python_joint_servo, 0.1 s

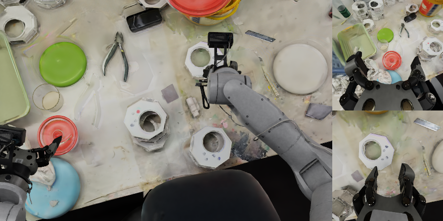R joints -50 -64 44 -90 -61 52 72, 498 -178 83, 45 -10 -88, -18 -98 2, 61. L joints 108 -80 -123 -134 51 -31 -60, 362 342 250, 81 -22 -54, -28 -96 -3, 121. Camera 190 33 1286, 17 -3 -99, -15 -99 0
right.servo_j([-0.877, -1.121, 0.763, -1.570, -1.060, 0.903, 1.260])
right.gripper.move(0.061)
left.servo_j([1.877, -1.401, -2.146, -2.340, 0.897, -0.541, -1.041])
left.gripper.move(0.121)

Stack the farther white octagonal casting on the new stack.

right.servo_j([-0.840, -1.265, 0.839, -1.387, -1.145, 0.980, 1.234])
